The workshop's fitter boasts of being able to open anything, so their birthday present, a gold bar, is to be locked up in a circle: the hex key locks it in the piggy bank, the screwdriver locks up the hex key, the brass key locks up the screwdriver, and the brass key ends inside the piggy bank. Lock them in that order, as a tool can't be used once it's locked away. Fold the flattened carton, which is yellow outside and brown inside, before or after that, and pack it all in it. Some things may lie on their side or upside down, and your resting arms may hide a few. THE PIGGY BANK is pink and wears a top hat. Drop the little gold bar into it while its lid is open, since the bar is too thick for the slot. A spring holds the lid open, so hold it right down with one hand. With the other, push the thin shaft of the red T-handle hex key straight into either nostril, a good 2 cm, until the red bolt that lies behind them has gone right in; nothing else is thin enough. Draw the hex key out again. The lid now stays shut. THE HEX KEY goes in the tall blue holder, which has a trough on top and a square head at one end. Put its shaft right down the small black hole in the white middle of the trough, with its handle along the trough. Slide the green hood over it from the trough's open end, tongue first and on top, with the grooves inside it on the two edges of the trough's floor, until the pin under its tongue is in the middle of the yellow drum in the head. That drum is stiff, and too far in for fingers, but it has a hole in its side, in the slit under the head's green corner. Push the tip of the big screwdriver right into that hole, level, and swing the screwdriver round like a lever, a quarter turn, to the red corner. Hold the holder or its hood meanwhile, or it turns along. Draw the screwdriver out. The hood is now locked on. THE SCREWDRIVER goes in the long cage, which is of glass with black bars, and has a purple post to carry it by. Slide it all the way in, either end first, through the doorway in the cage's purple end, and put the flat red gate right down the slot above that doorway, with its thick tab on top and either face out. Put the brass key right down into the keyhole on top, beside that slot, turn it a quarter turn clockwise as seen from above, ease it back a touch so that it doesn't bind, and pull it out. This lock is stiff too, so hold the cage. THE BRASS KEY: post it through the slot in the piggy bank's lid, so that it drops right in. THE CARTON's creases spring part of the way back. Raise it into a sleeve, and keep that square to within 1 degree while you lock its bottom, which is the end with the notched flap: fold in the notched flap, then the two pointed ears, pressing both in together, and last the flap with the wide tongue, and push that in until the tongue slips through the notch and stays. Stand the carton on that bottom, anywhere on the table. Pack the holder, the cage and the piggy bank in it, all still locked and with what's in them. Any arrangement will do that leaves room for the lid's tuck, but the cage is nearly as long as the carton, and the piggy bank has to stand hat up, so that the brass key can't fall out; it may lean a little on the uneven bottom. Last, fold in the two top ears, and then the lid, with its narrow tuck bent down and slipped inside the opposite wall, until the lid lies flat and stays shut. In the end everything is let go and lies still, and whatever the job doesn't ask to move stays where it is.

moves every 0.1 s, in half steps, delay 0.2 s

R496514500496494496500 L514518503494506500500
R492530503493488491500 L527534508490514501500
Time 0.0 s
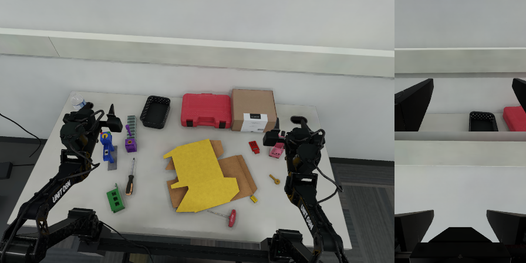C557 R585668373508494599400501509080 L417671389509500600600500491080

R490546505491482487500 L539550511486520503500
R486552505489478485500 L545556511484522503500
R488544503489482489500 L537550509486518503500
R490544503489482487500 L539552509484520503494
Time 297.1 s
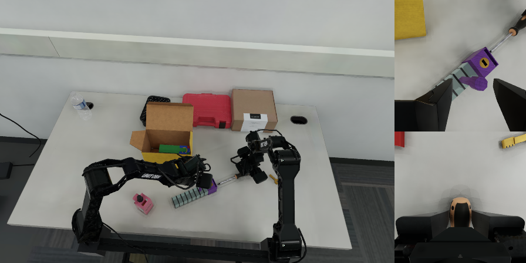C557 R570781375497600500542501409032 L504747348542587527588469464041

L490494505511538491500
L490496503509538491500
L492496503509536491500
L494498502506522494500
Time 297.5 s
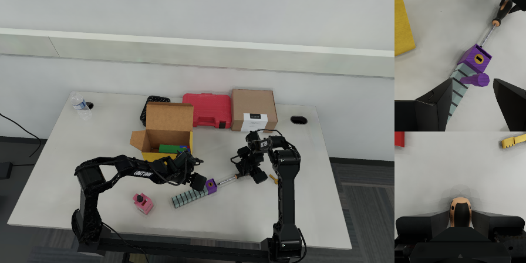C557 R570781375497600500542501409032 L502746349552583521576466444041

L494496502506522496500
L494494502508530493500
L494496504506524494500
L492498503506518496500
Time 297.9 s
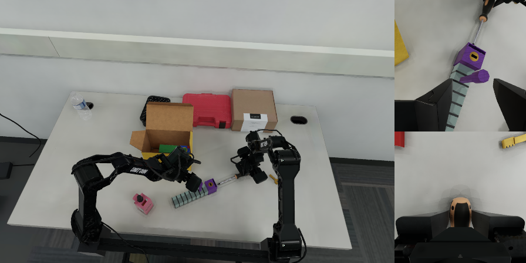C557 R570781375497600500542501409032 L501745349559579513562465430041

L496496502506518496500
L496498500504516498500
L496498502504510498500
hold
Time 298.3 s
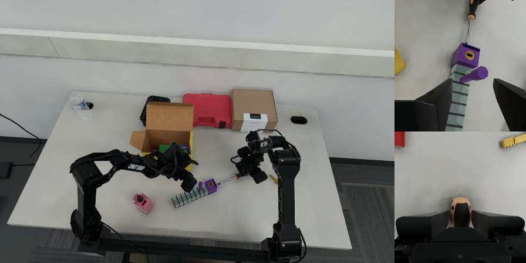C557 R570781375497600500542501409032 L500744350564577508551466421041

hold
hold
hold
hold
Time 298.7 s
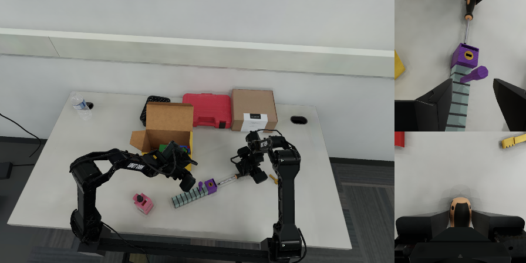C557 R570782374498600500542501409032 L500744350564577507550465421041

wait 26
R494500496
R489500493
R483500491
R477498494
R471500490500500498490
R467498489
R461498483
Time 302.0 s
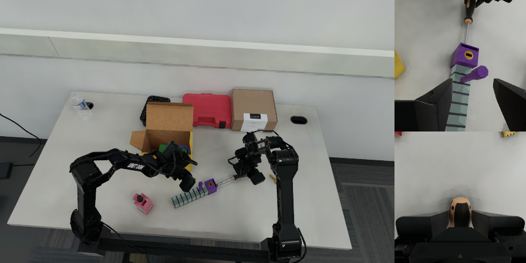C557 R566782372498600499542500409032 L500744350564577507550465421041

R457498483
R454500482
R454500482
R454498480
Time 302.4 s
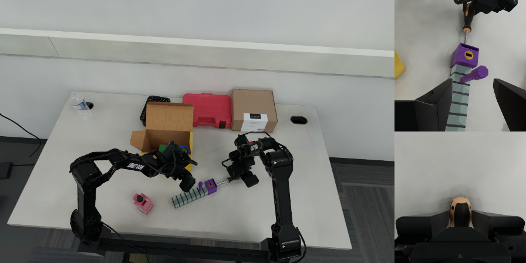C557 R558781369499600499542500409032 L500744350564577507550465421041

R454498482
R461498485
R465500487
R469500488
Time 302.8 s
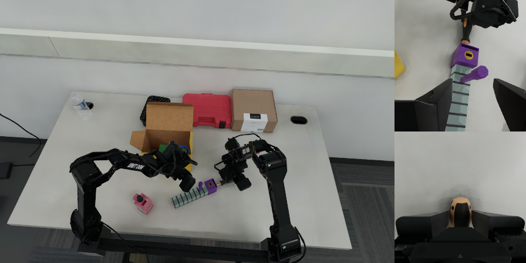C557 R549781365499600499543500410032 L500744350564577507550465421041

R473500490
R475500488
R477498490
R477498492
